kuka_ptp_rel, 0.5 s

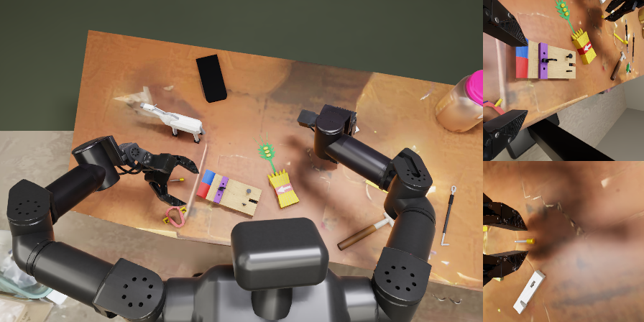R joints -63 -31 84 -76 15 75 77, 470 -291 36, -12 -24 -96, 89 -46 0, 35. L joints -79 67 -112 -92 33 -19 -57, 331 195 110, -24 -66 -71, -94 34 0, 99. Camera 13 58 1315, 32 -1 -95, -1 -100 1

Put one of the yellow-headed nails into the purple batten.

R: PTP_REL {A1 2.31, A2 0.75, A3 -2.44, A4 1.56, A5 3.60, A6 -1.18, A7 1.30}
R: GRIP(35.4)
L: GRIP(99.6)
